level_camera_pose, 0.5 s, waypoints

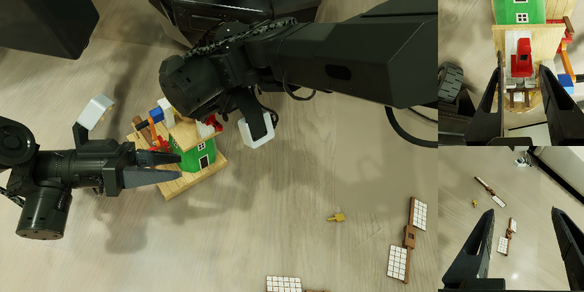R -71 396 240, 100 -1 2, 1 -57 -82, 54. L -13 421 367, -18 95 25, -82 0 -58, 31. Camera 642, 0 82 58, 100 0 0
R482599310600499502501443418054 L497605342482595525418500442031

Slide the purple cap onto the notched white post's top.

L497601341481595524418499442032
